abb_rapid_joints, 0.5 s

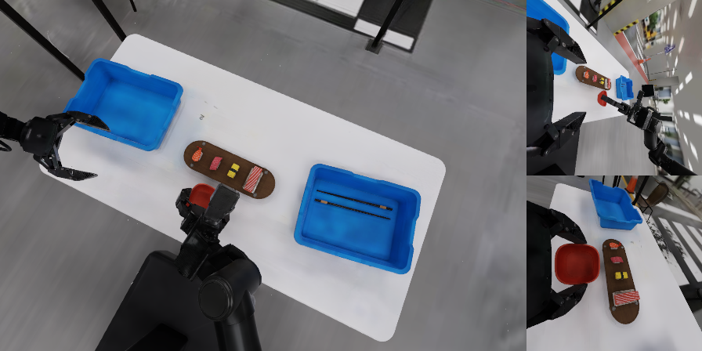R joints -13 -23 35 -104 -89 39 -52, 423 -3 87, 44 37 -82, -1 -91 -42, 92. L joints -62 76 -98 -92 51 -27 -40, 416 217 219, 24 -86 -44, -97 -21 -12, 104. Camera 393 -204 820, 21 11 -97, 42 -91 -1
T_ROB_R: MoveAbsJ [-13.0,-22.8,35.4,-104.3,-89.0,39.3,-52.0], vmax, fine, tool0;
T_ROB_R: g_MoveTo 91.8;
T_ROB_L: MoveAbsJ [-62.0,76.4,-98.4,-91.7,50.6,-27.5,-39.9], vmax, fine, tool0;
T_ROB_L: g_MoveTo 104.2;

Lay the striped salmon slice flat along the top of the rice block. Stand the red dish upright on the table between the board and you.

T_ROB_R: MoveAbsJ [-18.0,-16.3,43.2,-97.3,-81.3,41.4,-66.6], vmax, fine, tool0;
T_ROB_R: g_MoveTo 76.8;
T_ROB_L: MoveAbsJ [-60.1,76.4,-96.6,-91.8,50.4,-27.3,-40.1], vmax, fine, tool0;
